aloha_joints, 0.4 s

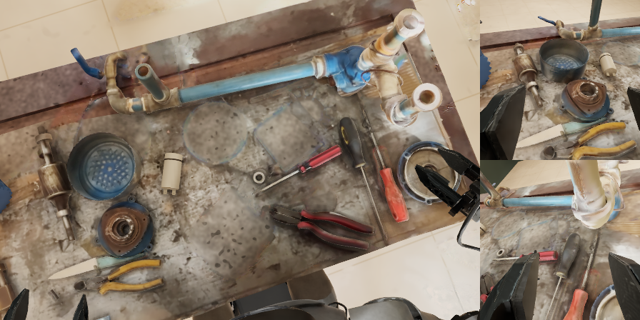R joints 24 -46 -75 -19 58 66 58, 187 -323 139, 87 38 -31, 28 -90 -32, 53. L joints 14 44 95 -45 -38 81 -78, 161 279 163, 89 -37 -27, -37 -93 5, 80. Camera 160 3 761, 19 -6 -98, -30 -95 0
[0.239, 0.768, 1.658, -0.789, -0.663, 1.420, -1.357, 1.00, 0.423, -0.800, -1.316, -0.337, 1.019, 1.150, 1.015, 0.66]

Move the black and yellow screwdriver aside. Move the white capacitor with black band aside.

[0.239, 0.768, 1.658, -0.789, -0.663, 1.420, -1.357, 1.00, 0.224, -0.637, -1.320, -0.713, 1.371, 1.516, 0.290, 0.65]
